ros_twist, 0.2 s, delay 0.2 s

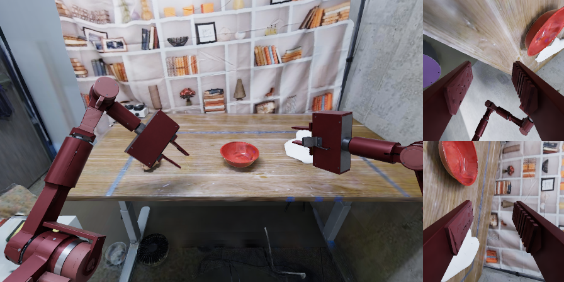R 752 -283 206, 86 42 -30, 27 13 95, 41. L 726 100 127, 6 -68 -73, 68 -50 53, 42. Base. Camera 175 0 524, 86 0 -51, 0 -100 0

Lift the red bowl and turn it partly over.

right_twist: {linear: {x: 0.000, y: 0.000, z: 0.000}, angular: {x: 0.00, y: 0.00, z: 0.00}}
right_gripper: {position: 0.041}
left_twist: {linear: {x: 0.000, y: 0.002, z: -0.001}, angular: {x: 0.00, y: 0.00, z: 0.00}}
left_gripper: {position: 0.040}
cmd_vel: {linear: {x: 0.025, y: 0.000}, angular: {z: -0.04}}
